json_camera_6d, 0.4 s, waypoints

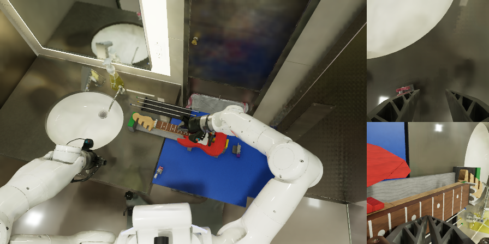R -21 29 1078, -73 12 67, -63 -48 -61, 0. L -387 167 1023, -6 15 99, 99 17 3, 31. Camera 1083, 1 -44 -90
{"right": {"position": [-0.021, 0.029, 1.078], "rotation": [-0.251, 0.868, -0.429, -0.633, -0.482, -0.605], "gripper": 0.000}, "left": {"position": [-0.387, 0.167, 1.023], "rotation": [0.162, -0.975, 0.153, 0.985, 0.169, 0.033], "gripper": 0.031}}

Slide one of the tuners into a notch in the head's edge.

{"right": {"position": [-0.020, 0.031, 1.079], "rotation": [-0.249, 0.866, -0.433, -0.639, -0.483, -0.599], "gripper": 0.000}, "left": {"position": [-0.428, 0.195, 1.018], "rotation": [-0.088, -0.991, 0.104, 0.995, -0.082, 0.059], "gripper": 0.030}}
